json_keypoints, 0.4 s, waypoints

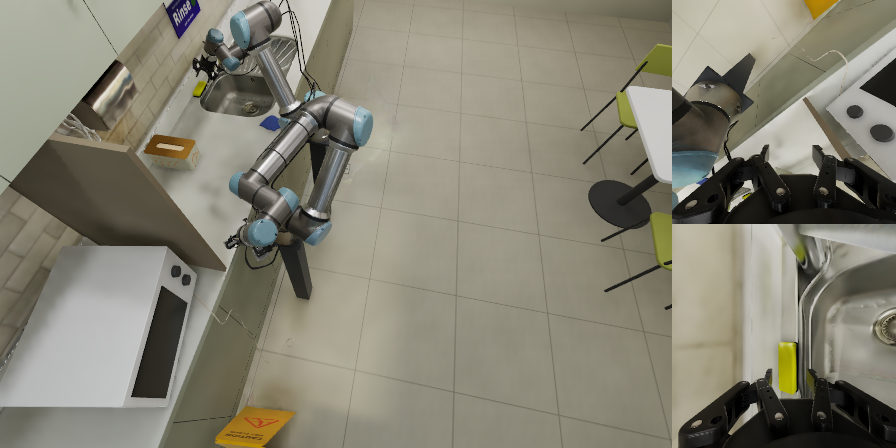R 714 -497 82, 53 1 -85, -85 -1 -53, 58. L 98 478 239, 55 -26 -79, 61 77 17, 71. Camera -353 928 1293, 10 -47 -87, -98 -21 0
{"right": {"points": [650.8, -498.3, 183.6, 747.6, -496.8, 102.5, 681.1, -497.7, 61.0]}, "left": {"points": [32.6, 508.8, 334.0, 126.2, 512.4, 246.4, 70.5, 442.6, 230.8]}}

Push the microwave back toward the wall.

{"right": {"points": [650.8, -498.2, 183.6, 747.5, -496.9, 102.5, 681.2, -497.7, 61.1]}, "left": {"points": [60.9, 673.2, 377.5, 145.4, 686.3, 282.0, 75.8, 634.8, 256.0]}}
